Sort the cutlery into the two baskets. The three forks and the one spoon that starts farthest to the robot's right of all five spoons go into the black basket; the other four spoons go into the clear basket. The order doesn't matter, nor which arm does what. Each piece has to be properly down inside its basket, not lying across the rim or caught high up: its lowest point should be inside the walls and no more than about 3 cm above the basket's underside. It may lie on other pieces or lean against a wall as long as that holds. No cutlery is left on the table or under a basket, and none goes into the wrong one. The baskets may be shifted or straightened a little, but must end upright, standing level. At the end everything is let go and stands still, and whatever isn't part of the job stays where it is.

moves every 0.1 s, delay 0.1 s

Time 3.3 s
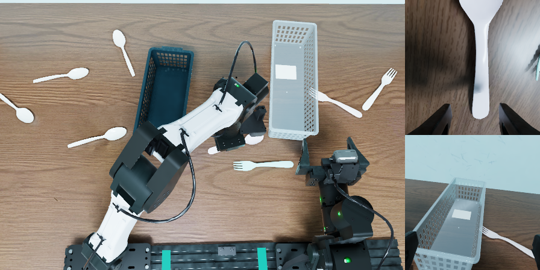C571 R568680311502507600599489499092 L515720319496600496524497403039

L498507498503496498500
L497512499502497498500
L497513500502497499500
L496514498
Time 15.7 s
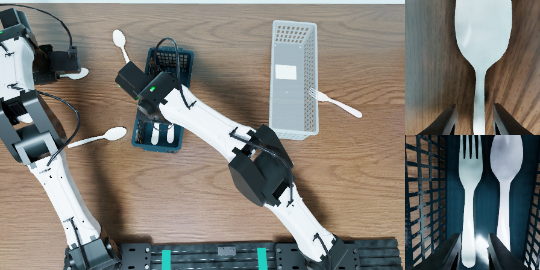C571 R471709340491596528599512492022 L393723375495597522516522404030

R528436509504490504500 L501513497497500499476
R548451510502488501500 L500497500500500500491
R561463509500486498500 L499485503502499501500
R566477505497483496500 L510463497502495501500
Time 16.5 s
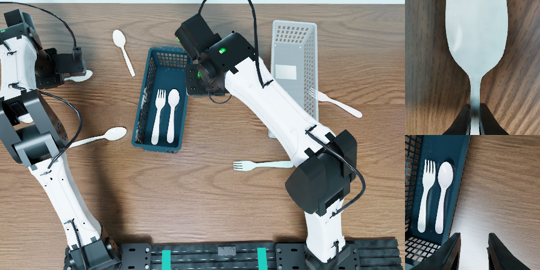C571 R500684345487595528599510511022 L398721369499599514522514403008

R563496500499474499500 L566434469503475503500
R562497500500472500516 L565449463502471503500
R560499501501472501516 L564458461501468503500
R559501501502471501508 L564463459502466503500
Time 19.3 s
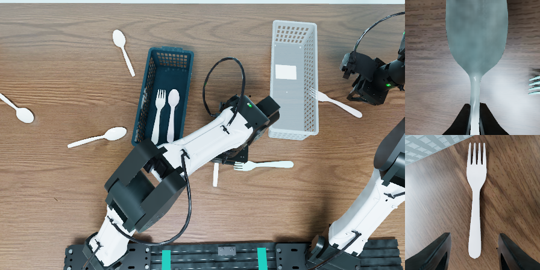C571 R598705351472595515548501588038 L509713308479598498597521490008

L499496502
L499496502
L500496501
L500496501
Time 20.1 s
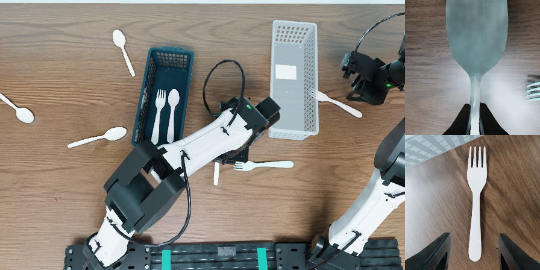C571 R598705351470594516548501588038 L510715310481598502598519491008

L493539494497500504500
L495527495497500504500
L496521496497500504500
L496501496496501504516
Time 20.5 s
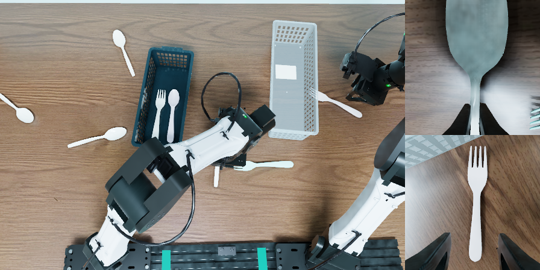C571 R598705351470594515548501588038 L510723310483598504598517491008

L497484497496502503516
L508466499495517500509
L523452503494532495500
L538450503493547491500
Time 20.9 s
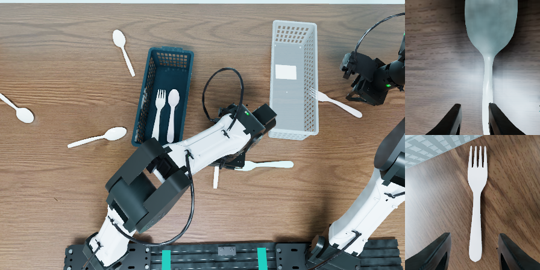C571 R598705351470594515548501588038 L509718308479598501596521484023

L548454501492556488500
L553466497491561489516
L554478495490563491516
L555495494491563493508
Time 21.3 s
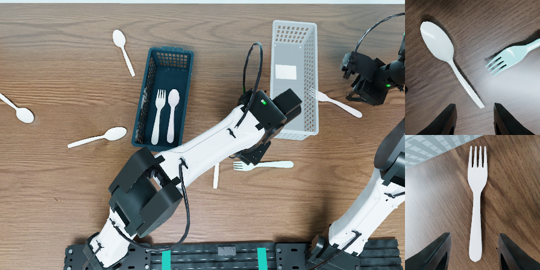C571 R598705351470594515548501588038 L523700310491599507577511437035

L555510493491562496500
L548520492492554498500
L544526493494546498500
L528530493494534499500
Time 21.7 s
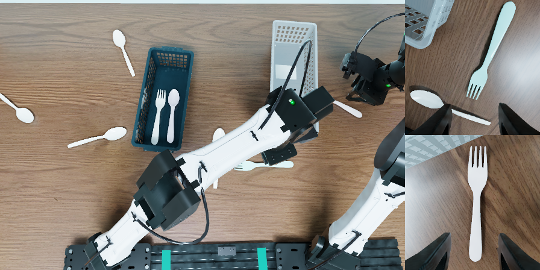C571 R598705351470594515548501588038 L540698309501600506531506405039

L517531494494525499500
L510525495495516500500
L504522495494510501500
L501520494494506502500
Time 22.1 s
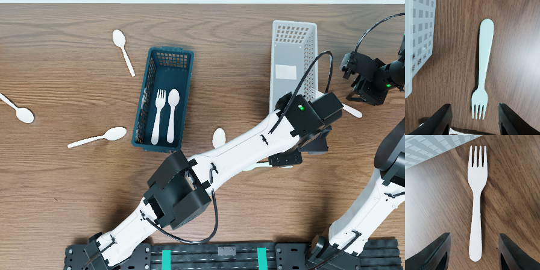C571 R598705351470594515548501588038 L546702308504600506509505401039

L501520494494504502500
L501519495494503502500
L502518495494503502500
L502516496495502502500
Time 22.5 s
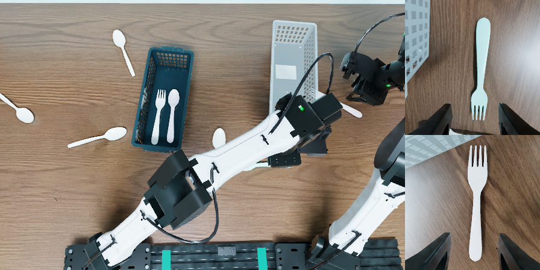C571 R598705351470594515548501588038 L546703308503600504505504400039

L502510498497501501500
hold
L502495501
L501495502
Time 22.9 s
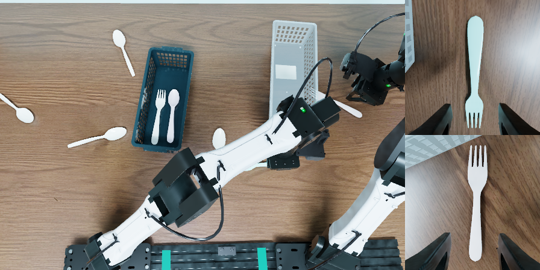C571 R598705351470594515548501588038 L546708307501600500504500400039

L500496501
L499498501
L499498501
L500498501
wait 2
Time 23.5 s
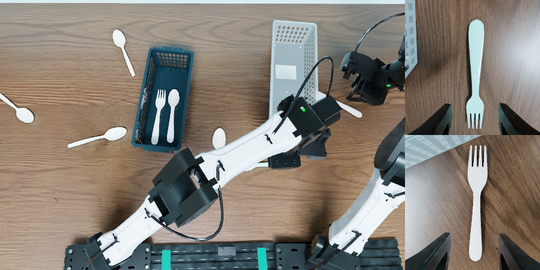C571 R598705351470594515548501588038 L547707307502600500504500400039

hold
hold
L494519499500500501500
L488538498500500503500
L483549495499500505500
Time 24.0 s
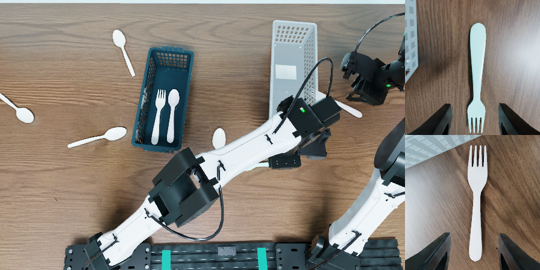C571 R598705351470594515548501588038 L547711307503600500504500400039

L485543496499500504500
L491531499
L493526500
L493518500
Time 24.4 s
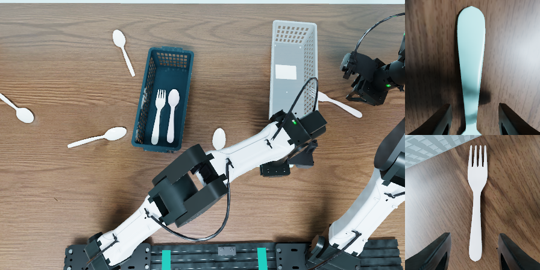C571 R598705351470594515548501588038 L544724306500600499504499400039

L493513500
L493510500
L493510500
L493510500
L493510500
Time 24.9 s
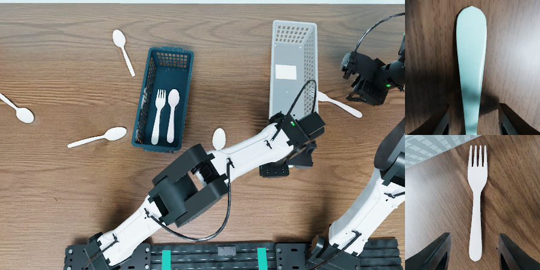C571 R598705351470594515548501588038 L544726306501600499504499400039

L494508500500500502469
L496506501501500502469
L497505499500500502486
L497505498
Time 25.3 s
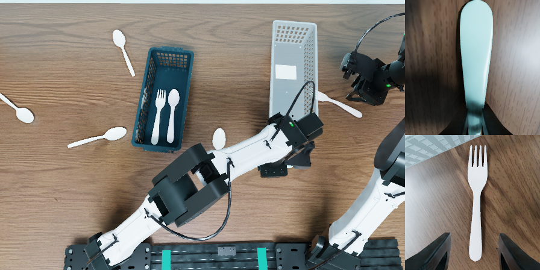C571 R598705351470594515548501588038 L543727306500600500504500400011

L497504498
L497505498
L499489499499500501504
L501474500
L504445502
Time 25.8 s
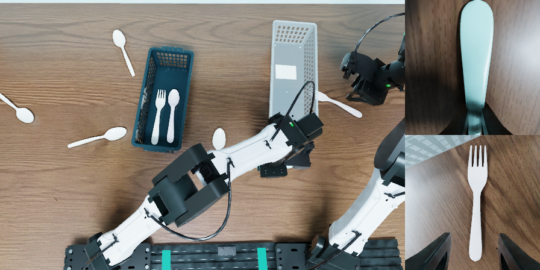C571 R598705351470594515548501588038 L543727306499600500504500400011

L511421507502499496490
L503413519505491492504
L491420529506483491500
L467434541506472493500
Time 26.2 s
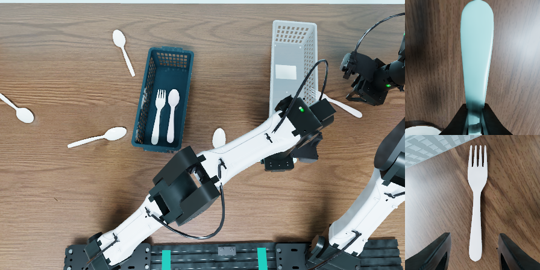C571 R598705351470594515548501588038 L540708306493600496507496400011

L457437551507465491500
L449443554508459490500
L446446553509456490500
L445454550508455490500
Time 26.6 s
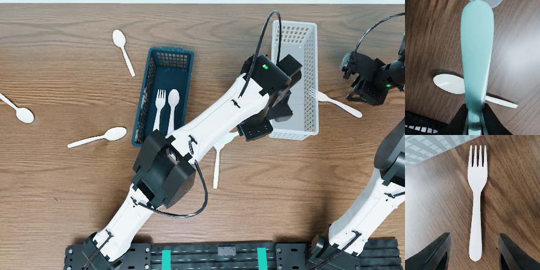C571 R598705351470594515548501588038 L524698323496600496542498409011

L444464547506454491500
L444475547505454492500
L445479548505454491500
L448488547505457491500
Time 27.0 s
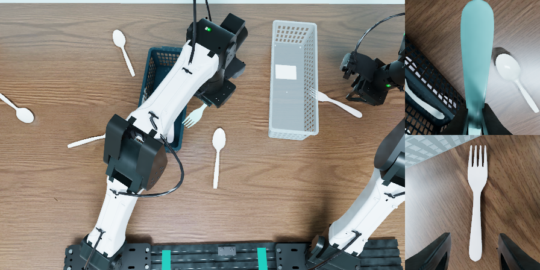C571 R598705351470594515548501588038 L502694341499600498579499439011

L450497548505459491500
L462509540504467492500
L471520532502474493500
L487521517500482495500
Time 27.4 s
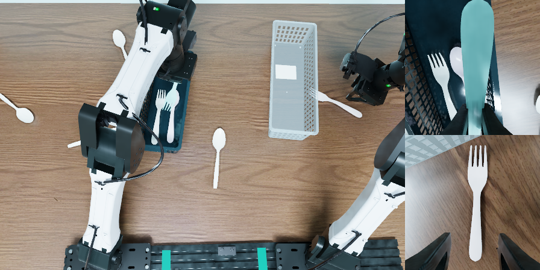C571 R598705351470594515548501588038 L483697356505600504597496475011

L496519507499487496500
L503508503500492496500
L504499502501495496500
L504493503502496496500
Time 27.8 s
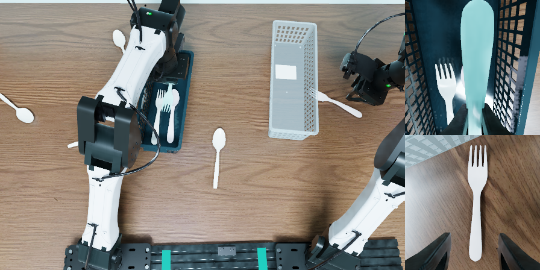C571 R598705351470594515548501588038 L480705358505600502599495486011

L504491504503497497500
L503490504503497497500
L503490504503498497500
L503490503502498497500
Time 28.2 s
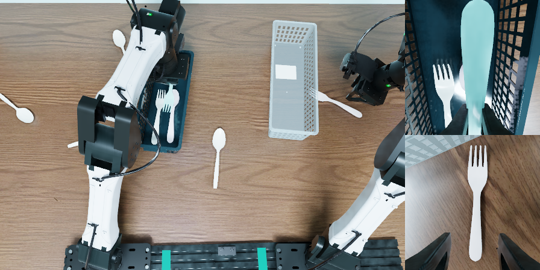C571 R598705351470594515548501588038 L480706358506600502599494488011

L502491503502499498500
L501491503
L501491503
L501491503
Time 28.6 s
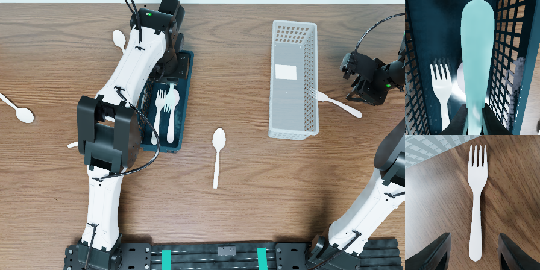C571 R598705351470594515548501588038 L481706358508600502599492489011

L501491503
L500493502
L500495500
L500496500
